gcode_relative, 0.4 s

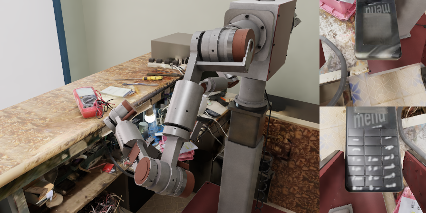R 251 217 122, 13 55 -82, 97 -24 0, 48. L 279 324 134, -16 -64 -75, -97 23 1, 84. Camera -296 1150 824, 50 -76 -42, -83 -55 0

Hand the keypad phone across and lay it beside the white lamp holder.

T1 G91 G1 X0.0 Y0.0 Z0.0 A0.0 B0.0 C0.0 S36.4
T2 G91 G1 X-12.0 Y-29.6 Z-17.3 A-0.3 B-0.1 C0.5 S84.0
